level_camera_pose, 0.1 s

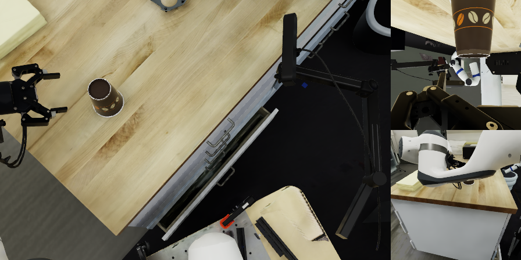R -318 874 326, 88 41 26, -28 -1 96, 87. Camera 1207, 0 97 26, 100 0 0
R421719332588541526472499596087

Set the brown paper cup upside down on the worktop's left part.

R421721332588539526472500596088
